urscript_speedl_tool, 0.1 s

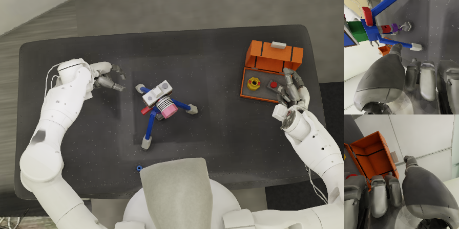R 407 1380 502, -50 -4 87, -40 -87 -27, 60, tips -54 -63 199, -52 -133 198, -23 -77 97, -4 -81 91, 15 -88 82. L -180 1392 459, 62 70 -35, -19 57 80, 59, tips -50 65 200, -50 135 199, -21 75 100, -1 76 94, 18 83 84. Camera 1538, 0 97 24, 100 0 0

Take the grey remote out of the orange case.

speedl(in_tool([0.008, -0.017, -0.019, -0.02, 0.41, -0.59]), a=5) # right
rq_move(97) # right
set_thumb([0.000, 0.000, 0.000]) # right
set_index([0.000, 0.000, 0.000]) # right
set_middle([0.000, 0.000, 0.000]) # right
set_ring([0.000, 0.000, 0.000]) # right
set_little([0.000, 0.000, 0.000]) # right
speedl(in_tool([0.000, 0.000, 0.000, 0.00, 0.00, 0.00]), a=5) # left
rq_move(106) # left
set_thumb([0.000, 0.000, 0.000]) # left
set_index([0.000, 0.000, 0.000]) # left
set_middle([0.000, 0.000, 0.000]) # left
set_ring([0.000, 0.000, 0.000]) # left
set_little([0.000, 0.000, 0.000]) # left
